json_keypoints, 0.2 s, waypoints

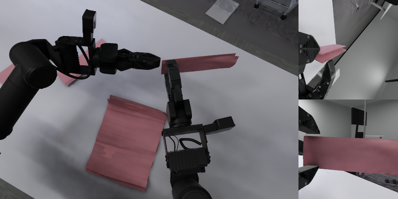R 462 -18 179, 80 57 -21, -18 -12 -98, 66. L 464 27 183, 42 -91 -7, -72 -38 58, 0. Camera 270 -54 748, 15 8 -98, 47 -88 0
{"right": {"points": [366.8, -85.7, 204.6, 470.0, -12.6, 221.1, 454.8, -23.0, 136.9]}, "left": {"points": [413.5, 135.6, 190.9, 456.4, 23.1, 188.4, 470.8, 30.6, 176.8]}}

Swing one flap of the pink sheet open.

{"right": {"points": [366.8, -85.8, 204.7, 469.5, -13.1, 218.2, 455.4, -22.7, 140.1]}, "left": {"points": [411.9, 137.5, 189.5, 454.6, 24.9, 187.6, 469.0, 32.3, 175.9]}}
